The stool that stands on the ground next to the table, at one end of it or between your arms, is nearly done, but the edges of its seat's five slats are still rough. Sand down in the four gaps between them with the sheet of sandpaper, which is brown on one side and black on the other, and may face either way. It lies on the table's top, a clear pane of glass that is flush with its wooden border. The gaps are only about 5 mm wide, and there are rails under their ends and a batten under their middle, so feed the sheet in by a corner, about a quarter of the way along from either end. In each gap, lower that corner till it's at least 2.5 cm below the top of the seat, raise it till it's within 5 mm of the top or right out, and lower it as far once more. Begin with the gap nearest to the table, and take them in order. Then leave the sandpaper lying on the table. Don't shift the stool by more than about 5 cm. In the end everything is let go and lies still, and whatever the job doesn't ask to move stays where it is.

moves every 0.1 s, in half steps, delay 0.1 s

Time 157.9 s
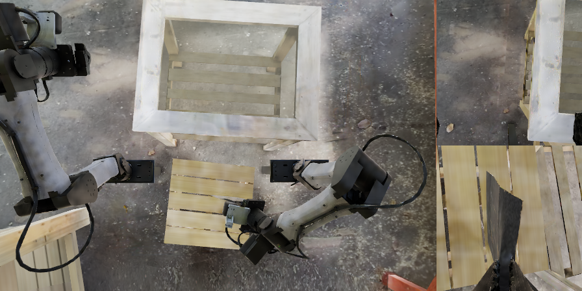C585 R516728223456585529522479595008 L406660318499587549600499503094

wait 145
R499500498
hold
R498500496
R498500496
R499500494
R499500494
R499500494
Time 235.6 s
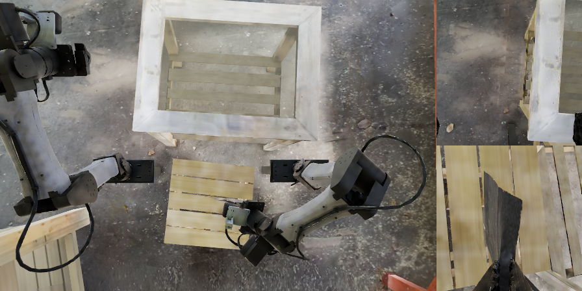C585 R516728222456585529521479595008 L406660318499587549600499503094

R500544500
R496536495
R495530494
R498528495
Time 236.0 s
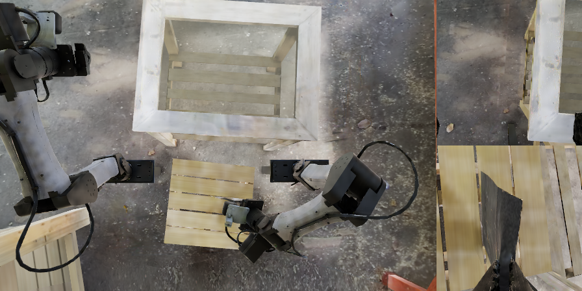C585 R516734222457585530521478595008 L406660318499587549600499503094

R498526496
R498526496
R498524496
R499518498
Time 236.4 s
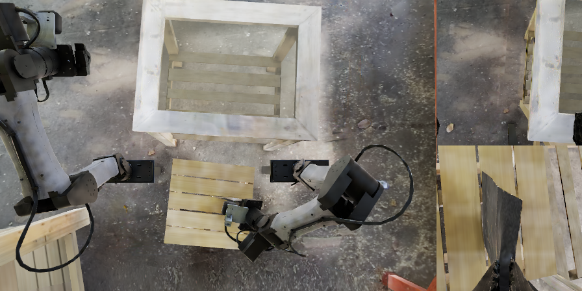C585 R516737222457585529521478595008 L406660318499587549600499503094

R501510497
R501508497
R502508499
R502508499
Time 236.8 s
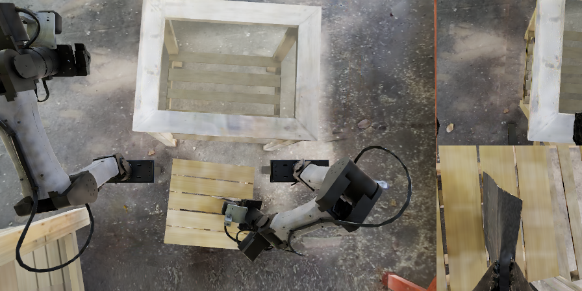C585 R516737222456585529521478595008 L406660318499587549600499503094

R502508499
R502508499
R502506499
hold
hold
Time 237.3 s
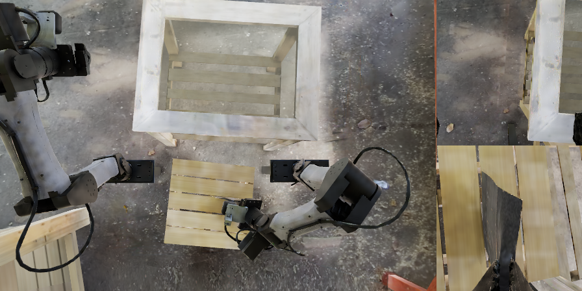C585 R516738222456585529522478595008 L406660318499587549600499503094

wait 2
R502488499
R502476499
R499460498
R499444498
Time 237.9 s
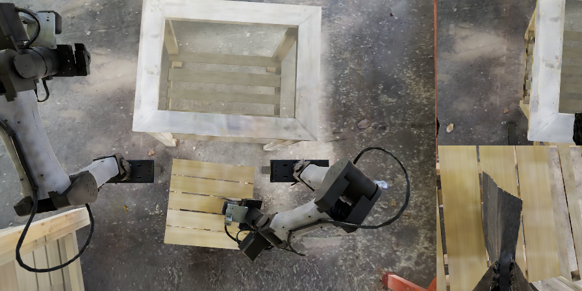C585 R517738222457585530522478595008 L406660318499587549600499503094

R496434495
R497434497
R501452502
R504468505
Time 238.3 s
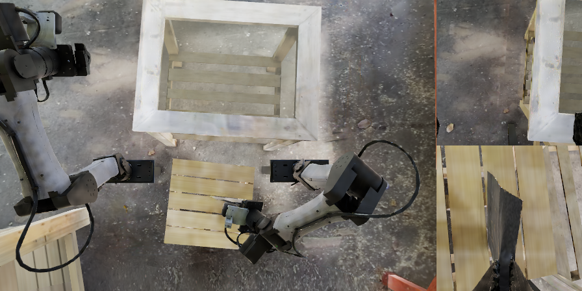C585 R516731221456585528522480596008 L406660318499587549600499503094

R502476504
R500478500
R497494499
R497508497
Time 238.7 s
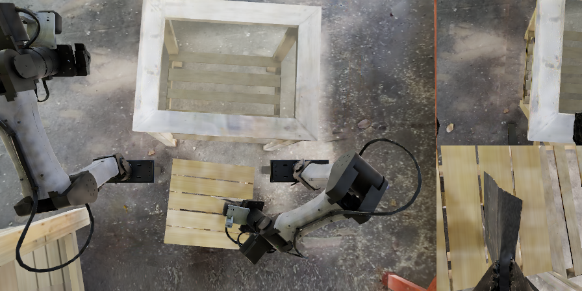C585 R517731222457585529522478595008 L406660318499587549600499503094

R497518497
R497526497
R500532500
R497530499
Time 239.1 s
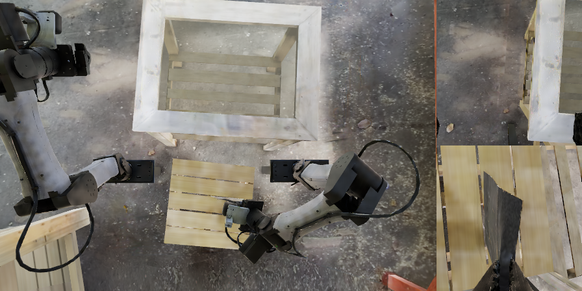C585 R517733222457585529522478595008 L406660318499587549600499503094

R497526497
R497524497
R497524497
R499522498
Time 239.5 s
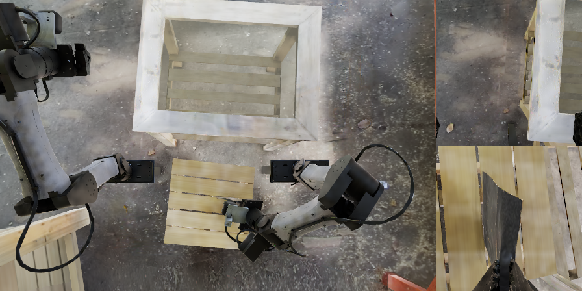C585 R516736222456585529522479595008 L406660318499587549600499503094

R499514498
R499508498
R499506498
R500506500
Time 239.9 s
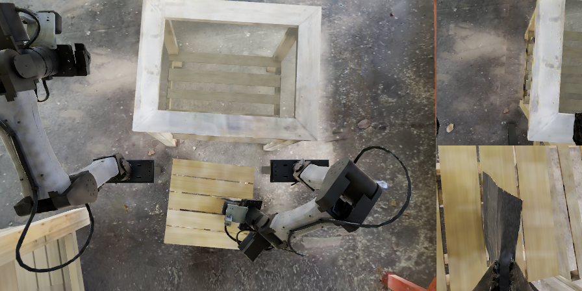C585 R516737222456585529522478595008 L406660318499587549600499503094

R500506500
R500506500
R500506500
R501504502
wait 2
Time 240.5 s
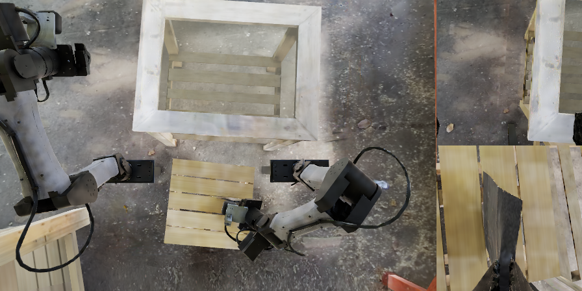C585 R516738222456585529522479595008 L406660318499587549600499503094

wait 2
R500494500
R500490500
R499478498
R499466498
R499454498
R497442497
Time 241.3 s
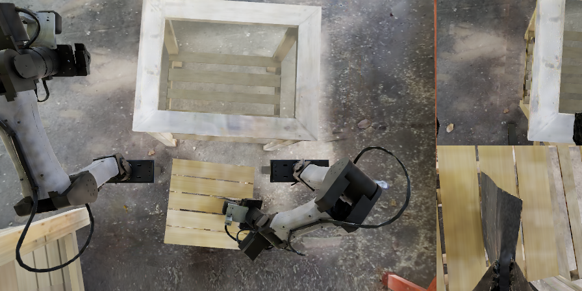C585 R517737222457585529522478595008 L406660318499587549600499503094

R496438495
R499442498
R501450502
R503456501
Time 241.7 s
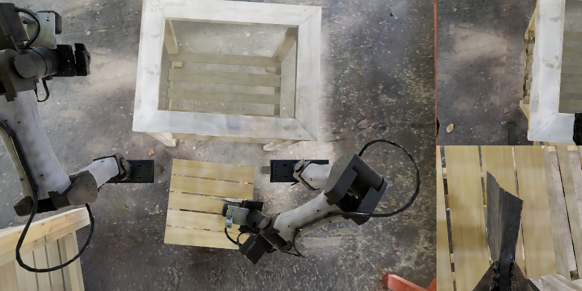C585 R516731221456585528522480595008 L406660318499587549600499503094

R502466499
R500470496
R500474489
R496476482
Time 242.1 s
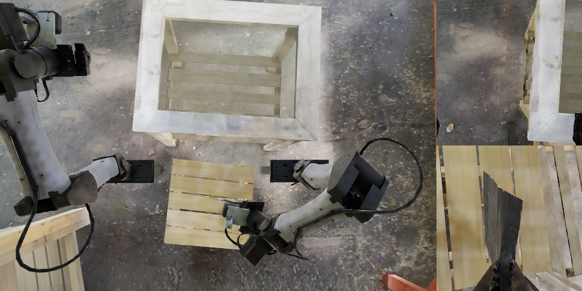C585 R516729221457585529521478595008 L406660318499587549600499503094

R496478476
R497482473
R498486472
R498488472
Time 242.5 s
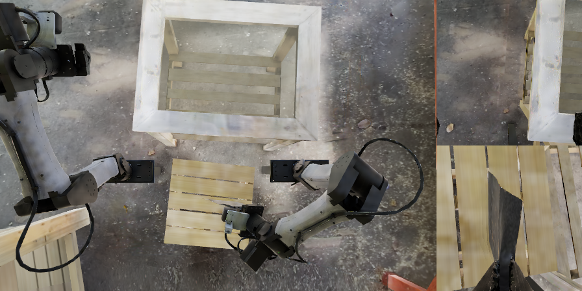C585 R515728217455585527521480596008 L406660318499587549600499503094

R498488470
R497488469
R499488470
R499486470
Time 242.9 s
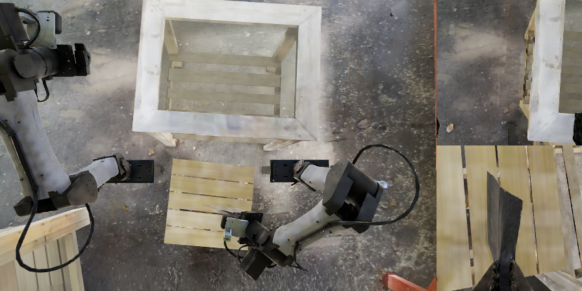C585 R515728212456585527521481596008 L406660318499587549600499503094

R501486482
R500486485
R501488488
R501488488
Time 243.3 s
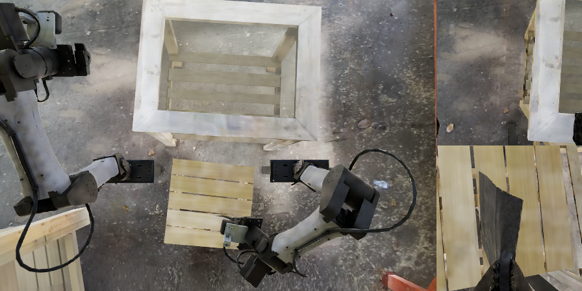C585 R514728208456586527521481596008 L406660318499587549600499503094

R501488487
R499488487
R499490487
R500492491
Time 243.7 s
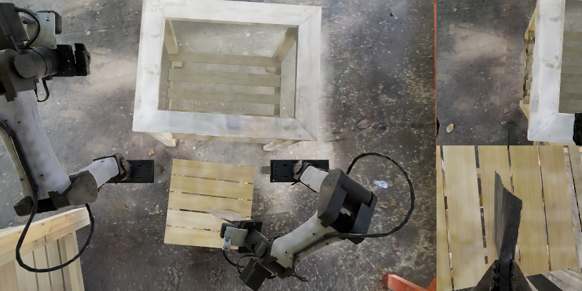C585 R514728206456586527521481596008 L406660318499587549600499503094

R502492495
R503492497
R501490497
R500490500
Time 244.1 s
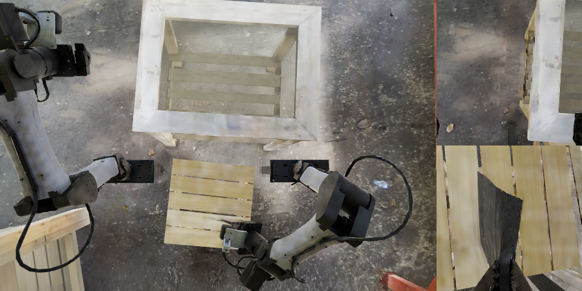C585 R514729205456586527521481596008 L406660318499587549600499503094

R500490500
R500490500
R500490500
R500492500
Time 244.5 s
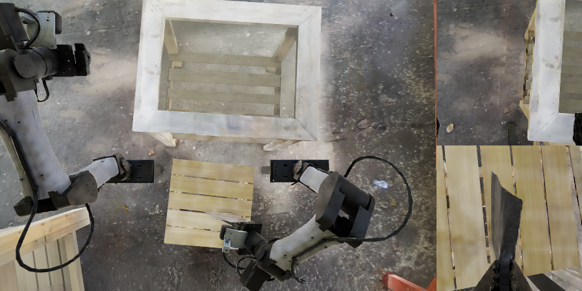C585 R514728205456586527522481596008 L406660318499587549600499503094

R501494502
R502496504
R500498504
hold
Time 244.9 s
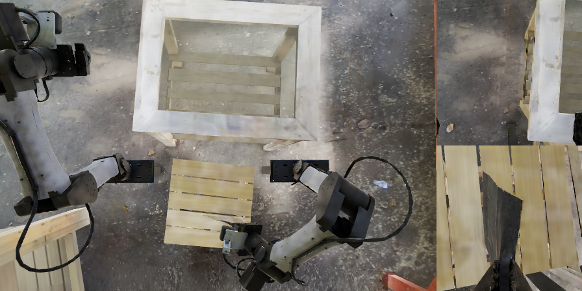C585 R515728205457586528522479595008 L406660318499587549600499503094

hold
hold
hold
hold
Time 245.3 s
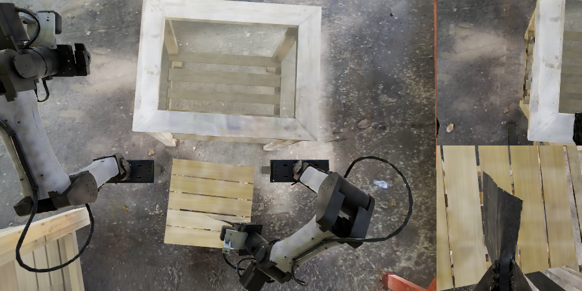C585 R515728205457586528522479595008 L406660318499587549600499503094

hold
hold
hold
hold
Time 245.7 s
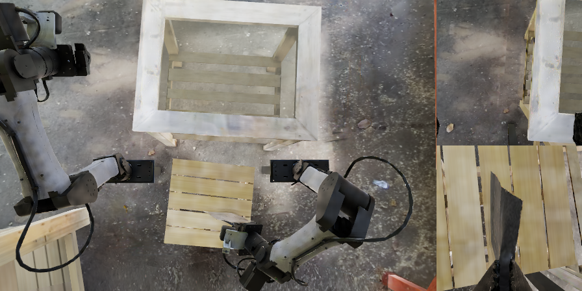C585 R515727205457585529522479595008 L406660318499587549600499503094

hold
hold
hold
hold
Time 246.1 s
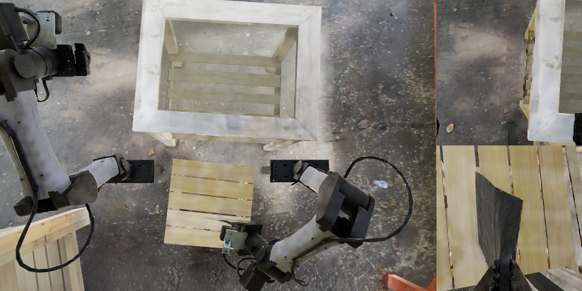C585 R514727205456585529522479595008 L406660318499587549600499503094

hold
hold
hold
hold
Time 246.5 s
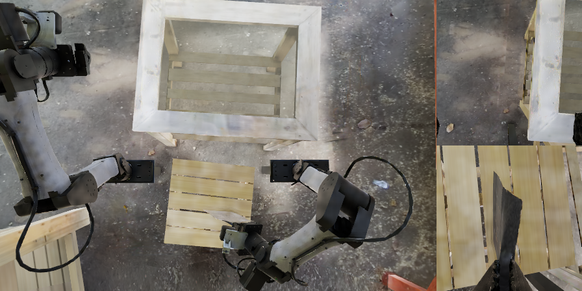C585 R514727205456585529522479595008 L406660318499587549600499503094

hold
hold
hold
hold
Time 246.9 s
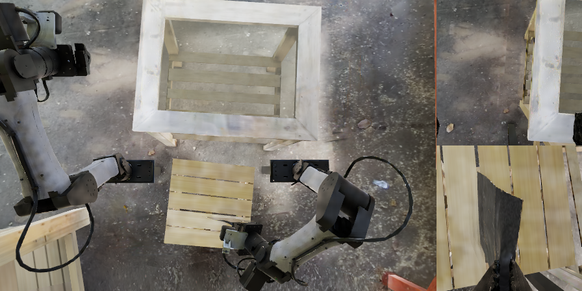C585 R514727205456585529522479595008 L406660318499587549600499503094

hold
hold
hold
hold
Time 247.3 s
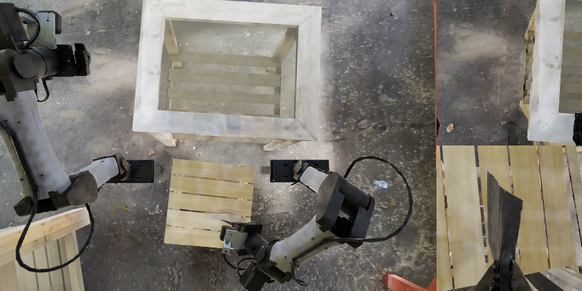C585 R514727205456585529522479595008 L406660318499587549600499503094

hold
hold
hold
hold
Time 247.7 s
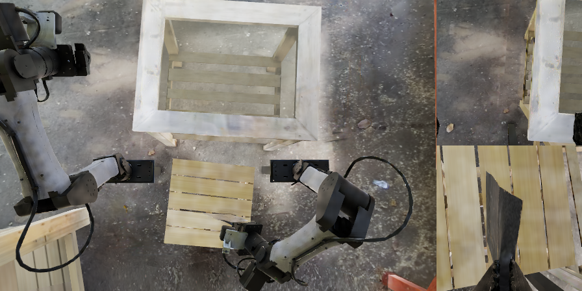C585 R514727205456585529522479595008 L406660318499587549600499503094

hold
hold
hold
hold
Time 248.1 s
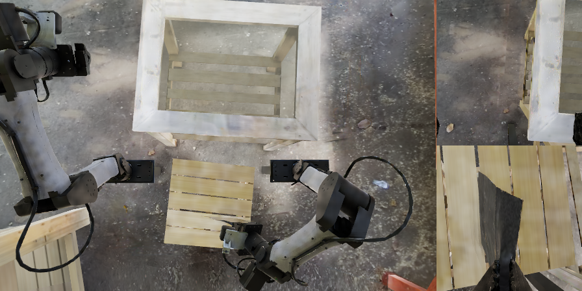C585 R514727205456585529522479595008 L406660318499587549600499503094

hold
hold
hold
hold
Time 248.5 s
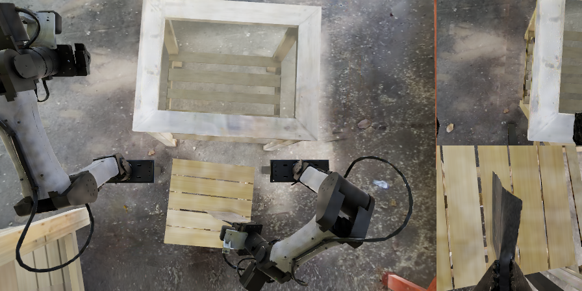C585 R514727205456585529522479595008 L406660318499587549600499503094

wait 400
R499500498
hold
hold
R501500497
R500500496
R500500496
R500500496
R499500494
R499500494
R499500494
R500500496
hold
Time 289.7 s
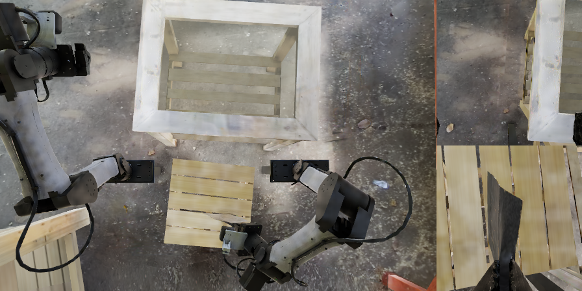C585 R514727204456585528521479595008 L406660318499587549600499503094

hold
hold
hold
hold
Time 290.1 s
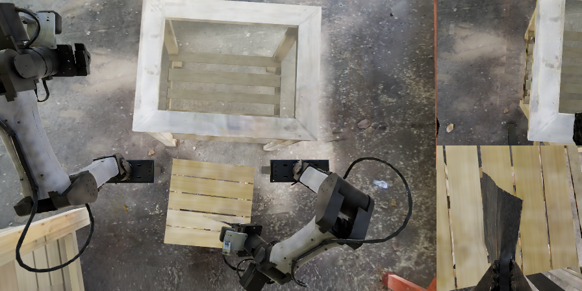C585 R514727204456585528522479595008 L406660318499587549600499503094

hold
hold
hold
hold
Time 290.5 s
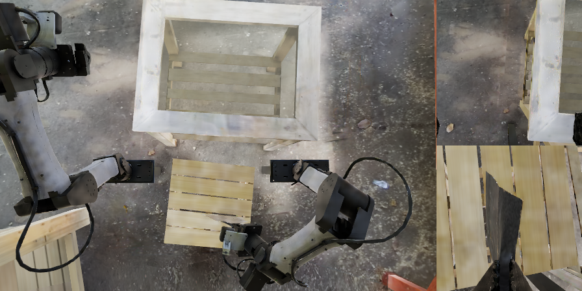C585 R514727204456585528522479595008 L406660318499587549600499503094

hold
hold
hold
hold
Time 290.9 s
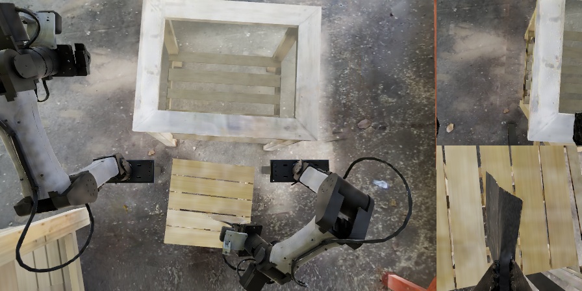C585 R514727204456585529522479595008 L406660318499587549600499503094

hold
hold
hold
hold
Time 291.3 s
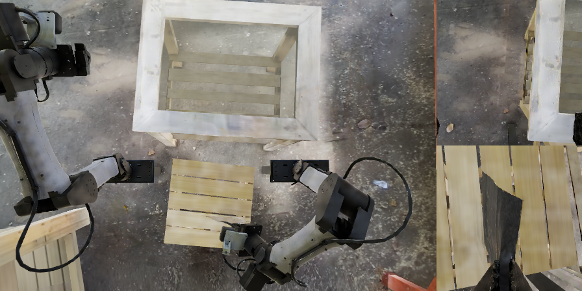C585 R514727204456585529522479595008 L406660318499587549600499503094

hold
hold
hold
hold
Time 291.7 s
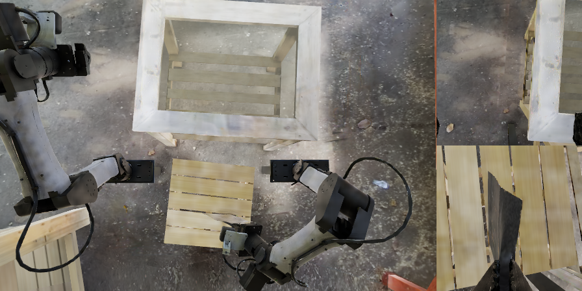C585 R514727204456585529522479595008 L406660318499587549600499503094

hold
hold
hold
hold
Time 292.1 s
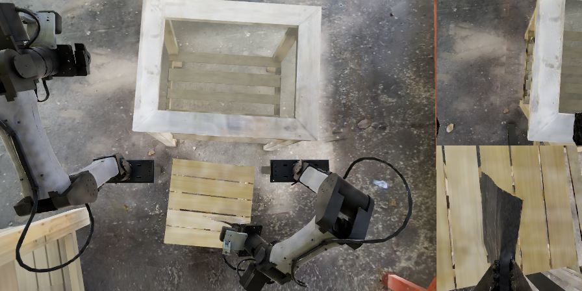C585 R514727204456585529522479595008 L406660318499587549600499503094

hold
hold
hold
hold
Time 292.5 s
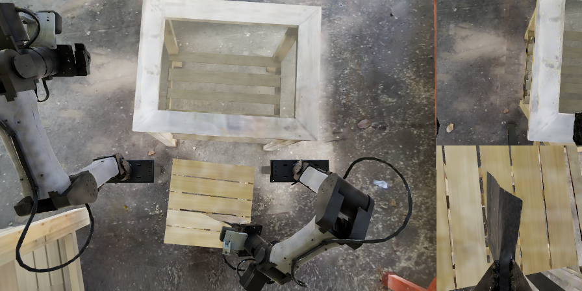C585 R514727204456585529522479595008 L406660318499587549600499503094

hold
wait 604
R500518500
R500532500
R500542500
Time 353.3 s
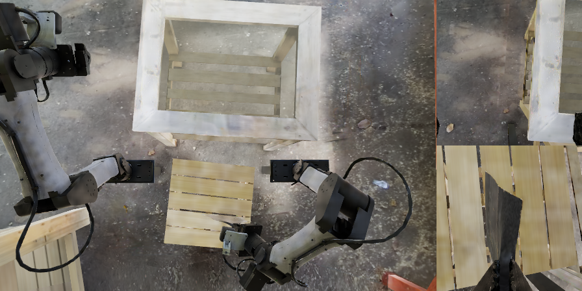C585 R514728204456585528522479595008 L406660318499587549600499503094

R500546500
R498540496
R498534495
R498530495
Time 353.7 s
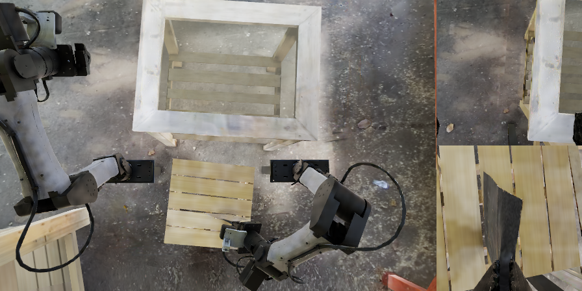C585 R515733205457585529522478595008 L406660318499587549600499503094

R498530496
R498530496
R499528498
R499520498
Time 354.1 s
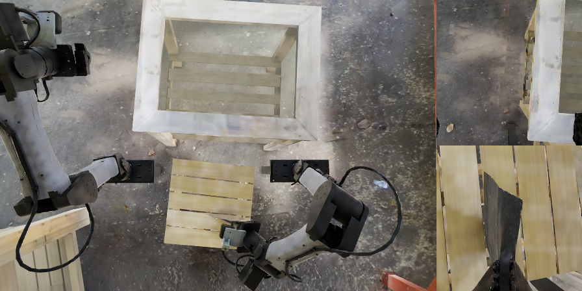C585 R514736204456585529522479595008 L406660318499587549600499503094

R499512498
R499510498
R502510499
R502510499
R502510499
R500510500
R502510499
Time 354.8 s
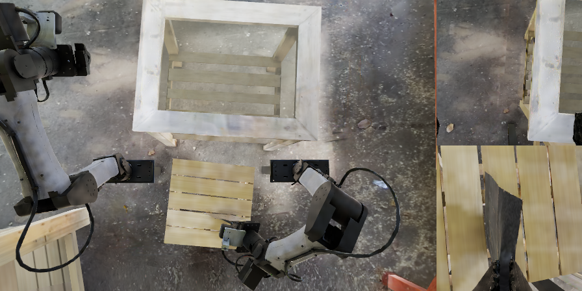C585 R514737204456585529522479595008 L406660318499587549600499503094

R503508501
hold
hold
hold
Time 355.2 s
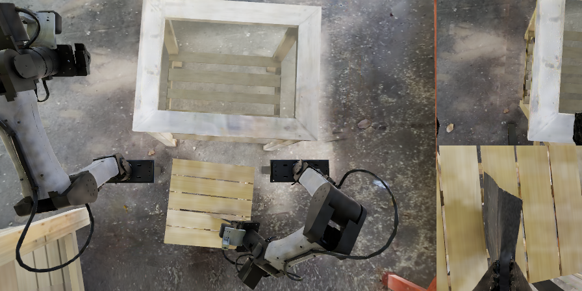C585 R514738204456585529522479595008 L406660318499587549600499503094

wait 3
R500488500
R500476500
R500460500
R500444500
R498434496
R498428495
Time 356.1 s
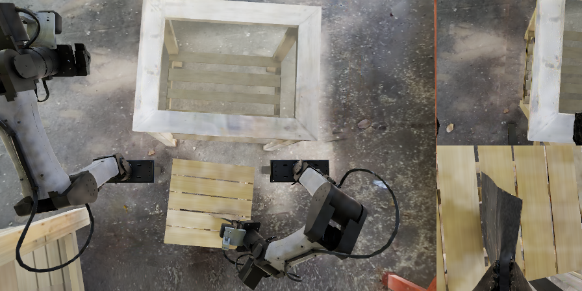C585 R514735204457585530521478595008 L406660318499587549600499503094

R499442498
R501458502
R501468502
R500470500
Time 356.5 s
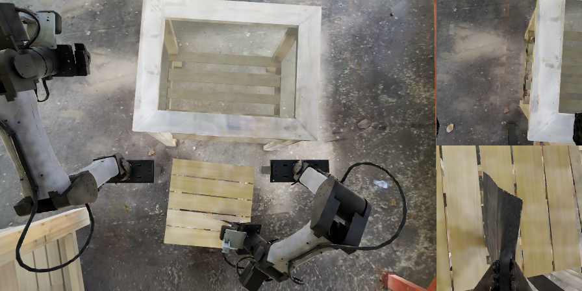C585 R515732205457585530521478595008 L406660318499587549600499503094

R497488497
R497502497
R496514495
R496520495
